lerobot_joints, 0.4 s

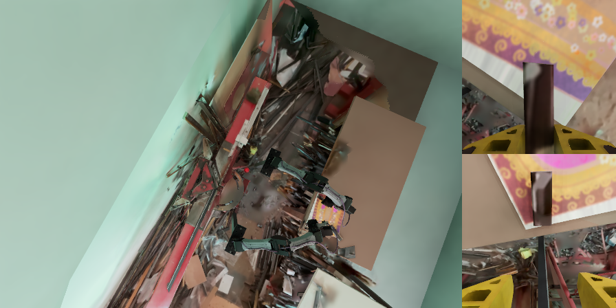R joints 171 138 120 -73 0 0, -460 -238 126, 1 0 -100, 15 99 0, 44. L joints -144 154 137 -57 -1 -3, -465 -30 81, -22 -18 -96, -62 78 0, 19. Camera 237 -117 1578, 4 -8 -100, -90 -43 0
{"right_j1.pos": 171.2, "right_j2.pos": 138.4, "right_j3.pos": 120.5, "right_j4.pos": -72.7, "right_j5.pos": 0.1, "right_j6.pos": -0.1, "right_grip.pos": 46, "left_j1.pos": -144.2, "left_j2.pos": 153.9, "left_j3.pos": 137.2, "left_j4.pos": -56.9, "left_j5.pos": -0.9, "left_j6.pos": -2.5, "left_grip.pos": 20}

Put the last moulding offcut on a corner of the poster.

{"right_j1.pos": 171.2, "right_j2.pos": 138.4, "right_j3.pos": 120.5, "right_j4.pos": -72.7, "right_j5.pos": 0.1, "right_j6.pos": -0.1, "right_grip.pos": 47, "left_j1.pos": -147.2, "left_j2.pos": 157.9, "left_j3.pos": 140.5, "left_j4.pos": -53.6, "left_j5.pos": 0.0, "left_j6.pos": -0.2, "left_grip.pos": 0}
